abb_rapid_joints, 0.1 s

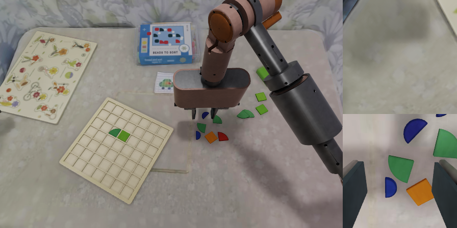R joints 150 -90 -129 -68 38 116 38, 479 -137 62, 0 0 -100, 3 -100 0, 41. L joints -116 -100 89 -107 14 133 -36, 445 419 91, -1 1 -100, 67 -74 -1, 78. Camera 234 -78 582, 42 4 -91, 3 -100 -3
T_ROB_R: MoveAbsJ [150.0,-89.6,-128.8,-68.0,37.6,115.6,38.2], vmax, fine, tool0;
T_ROB_R: g_MoveTo 41.3;
T_ROB_L: MoveAbsJ [-115.9,-100.2,89.1,-107.4,13.7,133.4,-36.4], vmax, fine, tool0;
T_ROB_L: g_MoveTo 78.0;

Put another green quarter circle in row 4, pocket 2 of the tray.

T_ROB_R: MoveAbsJ [147.5,-88.7,-129.9,-68.6,37.0,113.4,33.4], vmax, fine, tool0;
T_ROB_R: g_MoveTo 37.9;
